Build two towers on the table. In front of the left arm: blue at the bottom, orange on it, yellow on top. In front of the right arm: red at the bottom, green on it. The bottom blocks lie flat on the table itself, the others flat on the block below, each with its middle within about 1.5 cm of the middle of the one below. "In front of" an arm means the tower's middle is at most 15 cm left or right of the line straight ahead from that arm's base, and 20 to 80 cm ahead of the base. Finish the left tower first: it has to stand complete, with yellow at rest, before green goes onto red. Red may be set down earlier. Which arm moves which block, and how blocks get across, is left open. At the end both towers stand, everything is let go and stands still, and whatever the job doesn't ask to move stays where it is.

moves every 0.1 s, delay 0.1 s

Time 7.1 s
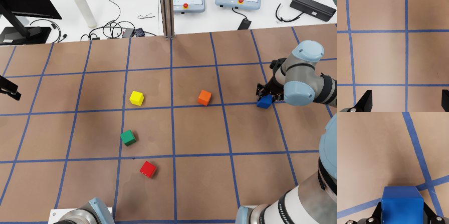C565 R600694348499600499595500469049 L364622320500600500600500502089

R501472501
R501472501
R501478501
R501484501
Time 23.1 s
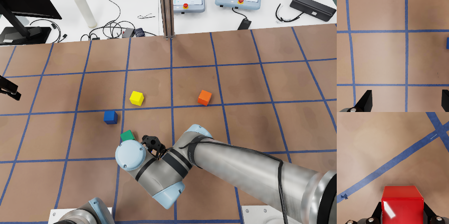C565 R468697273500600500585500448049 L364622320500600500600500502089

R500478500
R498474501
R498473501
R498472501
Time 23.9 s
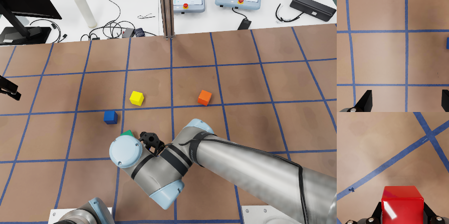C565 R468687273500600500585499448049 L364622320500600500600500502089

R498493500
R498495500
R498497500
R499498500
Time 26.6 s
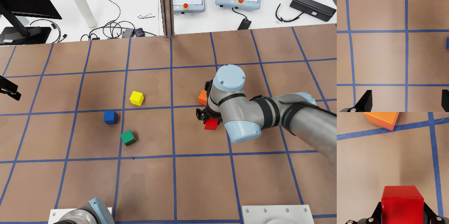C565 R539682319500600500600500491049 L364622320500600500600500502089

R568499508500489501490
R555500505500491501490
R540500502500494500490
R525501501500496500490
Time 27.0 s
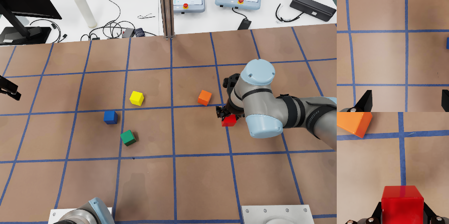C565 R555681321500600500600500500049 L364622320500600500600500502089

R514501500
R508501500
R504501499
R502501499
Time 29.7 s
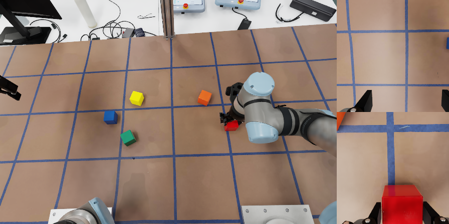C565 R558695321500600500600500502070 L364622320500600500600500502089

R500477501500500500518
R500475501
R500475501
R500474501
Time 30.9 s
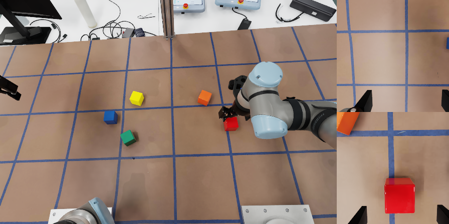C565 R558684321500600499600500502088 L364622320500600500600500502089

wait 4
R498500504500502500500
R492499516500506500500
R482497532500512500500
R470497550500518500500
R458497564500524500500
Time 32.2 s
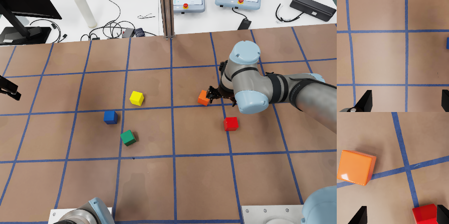C565 R544683344500600500596500473088 L364622320500600500600500502089

R453507546499520500500
R468506530499513500500
R480505517500508500500
R490503508500504500500
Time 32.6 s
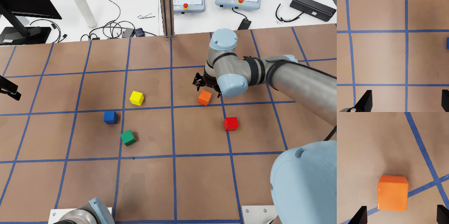C565 R533684355500600500591500458088 L364622320500600500600500502089

R495502503
R498502501
R499502501
hold
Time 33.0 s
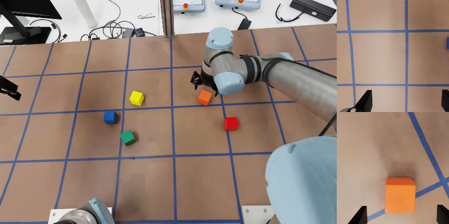C565 R532685356500600500590500457088 L364622320500600500600500502089

hold
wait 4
R500509500500501500500
R501527501500503500500
R501537501500504500500
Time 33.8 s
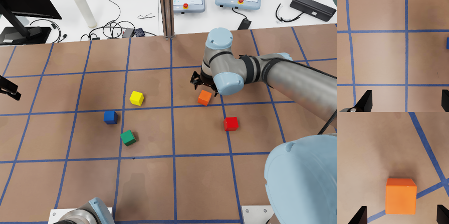C565 R532686356500600500590500456088 L364622320500600500600500502089

R502533499499504500500
R502524499499503500500
R502514499
R502508499
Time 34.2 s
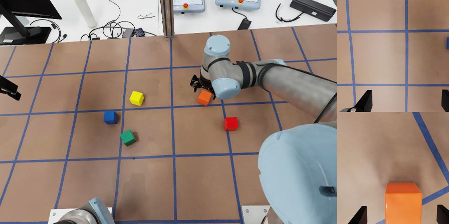C565 R532693356500600500589500454088 L364622320500600500600500502089

R501504499
R501502499
hold
hold
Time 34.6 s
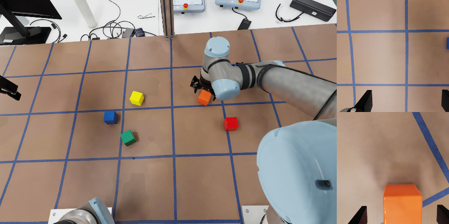C565 R532694356500600499588500453088 L364622320500600500600500502089

hold
hold
R499505500501500500460
R500511500501500500460
R500511500501500500460
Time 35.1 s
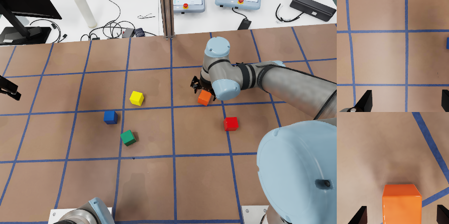C565 R533695356500600500588500453088 L364622320500600500600500502089

R500510500
R500506500500500500460
R500503500500500500460
R500502500500500500460
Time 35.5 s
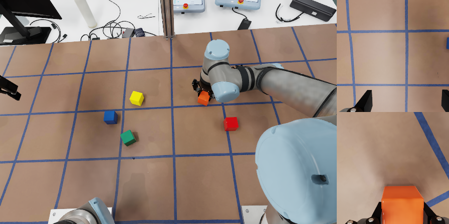C565 R532697356500600500588501453049 L364622320500600500600500502089

R500495500500500500460
R500489500499500500460
R500483499
R500478499
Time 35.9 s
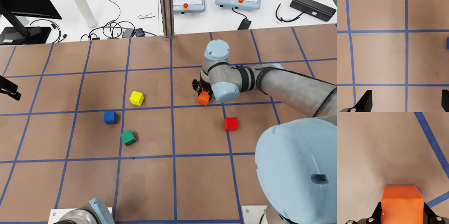C565 R533697356500600499588500453049 L364622320500600500600500502089

R499473501
R499471502
R499470502
R499470502
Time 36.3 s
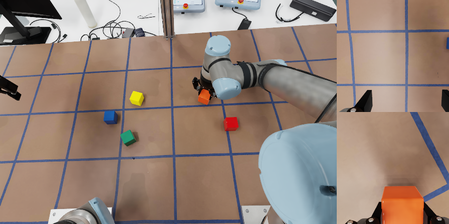C565 R533691356500600499588500453049 L364622320500600500600500502089

R499476502
R499482502
R499487501
R499491501
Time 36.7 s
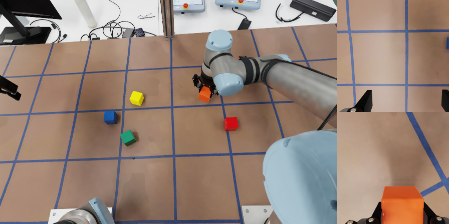C565 R533687356500600499588500453049 L364622320500600500600500502089

R499494501
R500496501
hold
hold
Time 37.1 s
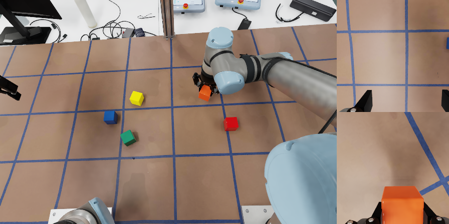C565 R533685356500600499588500453049 L364622320500600500600500502089

hold
R500502500
R500502500
R500502500
R500502500
R500502499
R500502499
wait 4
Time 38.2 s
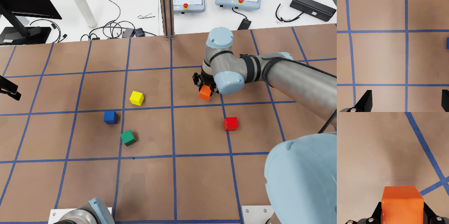C565 R532685356499600499588500453049 L364622320500600500600500502089

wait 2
R495499502500499500490
R480496506500497500490
R457492512500494500490
R428486517501490500490
R398482518501486500490
R370478514501483500490
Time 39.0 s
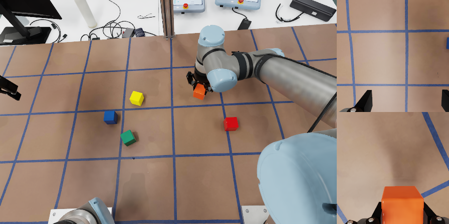C565 R521683359499600499591500458049 L364622320500600500600500502089

R392482510500486500490
R376480501500484500490
R362479489500483500490
R388483488500486500490
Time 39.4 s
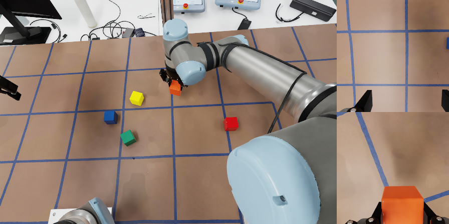C565 R491679361499600499596500471049 L364622320500600500600500502089

R371481475500484500490
R363481461500483500490
R390485466500486500490
R383484454501485500490
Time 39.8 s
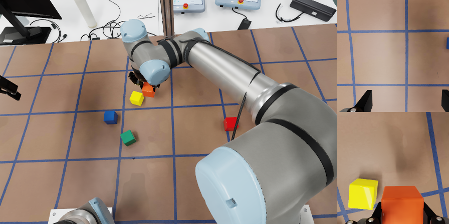C565 R460674355499600499599500484049 L364622320500600500600500502089

R385485446501485500490
R411488455501488500490
R414488451500488500490
R426490453500490500490
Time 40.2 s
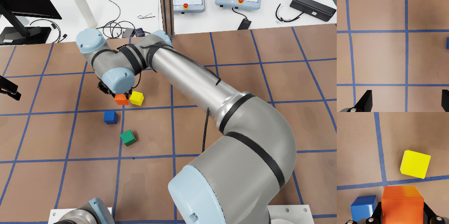C565 R435671344500600500600500495049 L364622320500600500600500502089

R440492460500492500490
R458494471500495500490
R475496482500497500490
R487498491
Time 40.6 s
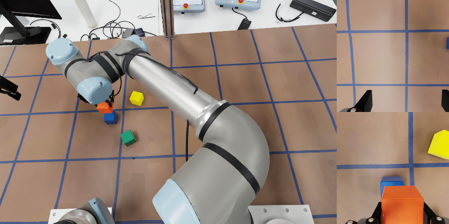C565 R422670335500600499600500502049 L364622320500600500600500502089

R494499496
R497499499
R498499500
hold
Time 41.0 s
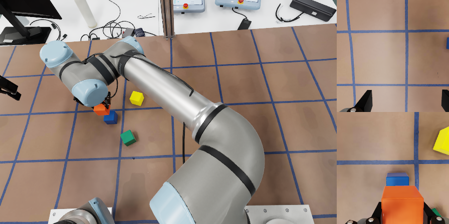C565 R420670334500600499600500502049 L364622320500600500600500502089

hold
hold
hold
hold
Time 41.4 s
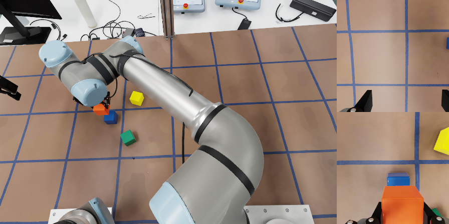C565 R420669334500600499600500502049 L364622320500600500600500502089

R501515500
R501543500
R502558500
R502552499
R502538499
R502522500
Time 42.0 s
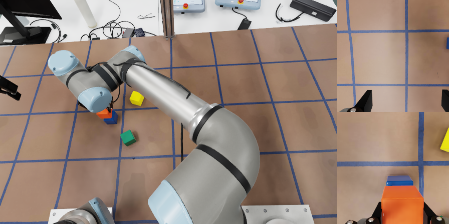C565 R420681333499600500600501502049 L364622320500600500600500502089

R502512500
R502506501
hold
R501498501
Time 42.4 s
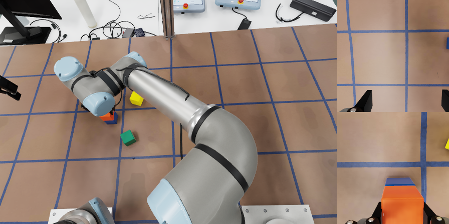C565 R420685333499600500600501502049 L364622320500600500600500502089

R501497500
R501497500
R501497500
R501497500
R501497500
R501497500
R501497500
R501496500
R501496500500500499540
R501496500500500499540
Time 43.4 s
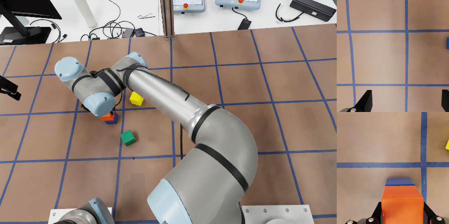C565 R420685334499600500600501502049 L364622320500600500600500502089

R501490500500500499540
R501484500500500499540
R499478500500500500533
R498472500500500500518
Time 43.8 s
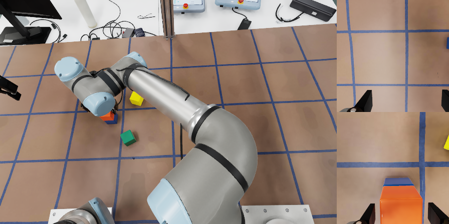C565 R421684333501600499600500502085 L364622320500600500600500502089

R498468500
R498466500
R498466500
R498469500
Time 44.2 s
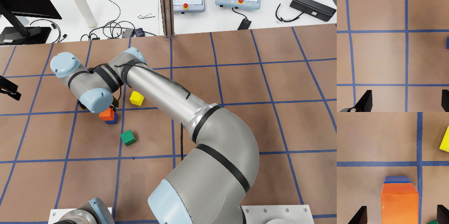C565 R421679334501600499600499502088 L364622320500600500600500502089

R498475500
R498481500
R498485500
R498488499
